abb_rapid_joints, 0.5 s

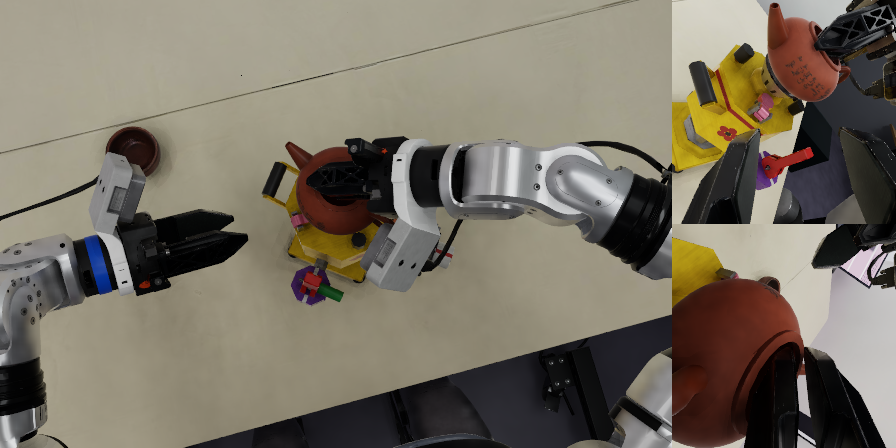R joints -100 -68 82 -8 5 -21 29, 307 9 229, 30 77 -57, 11 56 82, 6. L joints -62 69 -31 16 -85 68 -59, 287 99 212, 10 -96 -26, -60 -27 75, 44. Camera 139 34 833, 21 -5 -98, -22 -97 0
T_ROB_R: MoveAbsJ [-100.5,-68.2,81.9,-8.0,5.2,-21.1,29.0], vmax, fine, tool0;
T_ROB_R: g_MoveTo 6.2;
T_ROB_L: MoveAbsJ [-62.4,69.0,-31.1,16.4,-85.5,67.5,-59.2], vmax, fine, tool0;
T_ROB_L: g_MoveTo 43.8;

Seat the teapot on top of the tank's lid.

T_ROB_R: MoveAbsJ [-99.6,-68.1,82.1,-8.3,4.2,-20.9,28.0], vmax, fine, tool0;
T_ROB_R: g_MoveTo 0.0;
T_ROB_L: g_MoveTo 43.6;
